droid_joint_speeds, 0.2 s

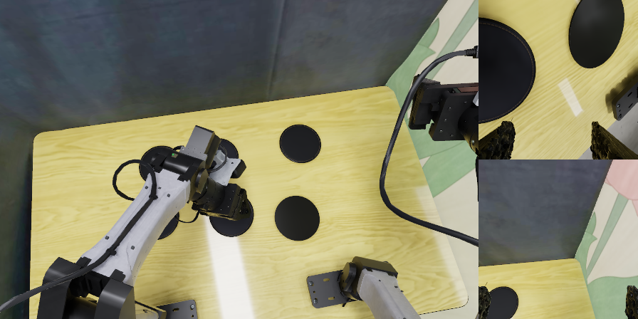R joints -22 62 97 -64 -6 -12, 260 -315 438, 84 -23 -48, -20 -97 12, 93. L joints -30 95 63 -56 34 -5, 199 2 104, -27 -50 -83, -36 -74 56, 54. Camera 67 22 824, 33 -6 -94, -18 -98 0

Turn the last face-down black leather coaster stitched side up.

[0.00, 0.00, 0.00, 0.00, 0.00, 0.00, 0.01, -0.55, 0.13, 0.36, -0.08, -0.37, -0.40, 0.33]
